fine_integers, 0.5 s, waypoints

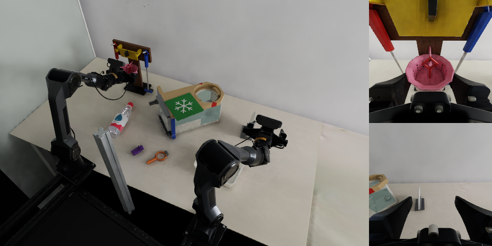R 396 -395 202, 94 -1 -34, -1 -100 0, 99. L 526 341 145, 91 1 -41, 1 -100 0, 79. Camera -352 -370 993, 60 27 -75, 41 -91 0
39556,-39544,20230,25683,-174,18047,9918,52559,34134,14518,-26339,-31,-16996,7889

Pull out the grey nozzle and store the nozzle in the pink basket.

39551,-39523,20210,25680,-170,18065,9946,52529,34102,14323,-26256,-56,-17188,9758
